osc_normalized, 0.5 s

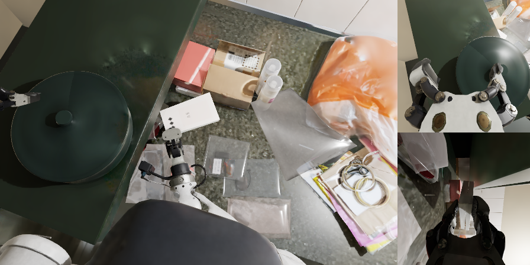R 408 151 118, 85 52 -1, 0 1 100, 31. L 352 457 417, 75 -30 -58, -35 -94 3, 120. Camera 184 -8 987, 27 8 -96, 29 -96 0

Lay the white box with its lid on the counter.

[0.180, -0.265, -0.115, -0.055, 0.236, -0.469, 1.00, 0.000, 0.000, 0.000, 0.000, 0.000, 0.000, -1.00]
